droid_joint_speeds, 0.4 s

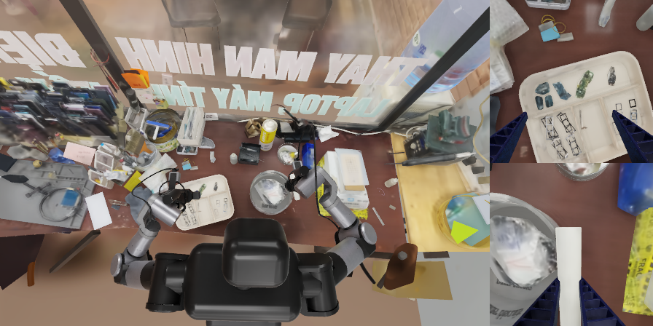R joints -34 -51 22 -116 -52 98 -53, 373 -243 123, 25 4 -97, 15 -99 0, 23. L joints -5 43 4 -143 41 100 53, 327 268 164, 48 -6 -88, 3 -100 8, 103. Camera 68 7 1322, 33 -1 -94, 2 -100 1

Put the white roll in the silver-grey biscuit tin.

[-0.30, 0.26, 0.38, -0.06, 0.14, 0.17, 0.66, 1.00, -0.61, 0.13, -0.56, 0.39, 0.25, 0.33, -0.68, 0.00]
